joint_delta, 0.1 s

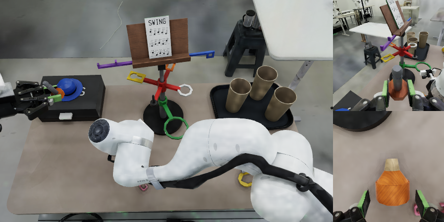R joints 31 32 34 -96 -35 114 128, 387 121 50, 19 -18 -97, -74 -67 -2, 84. L joints -50 -67 47 -152 -17 148 66, 446 321 390, 48 -82 -31, -86 -51 0, 34. Camera -1 -8 982, 54 0 -84, -2 -100 -1

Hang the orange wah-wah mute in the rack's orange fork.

R498501497493497509503499 L500500500500500500500466
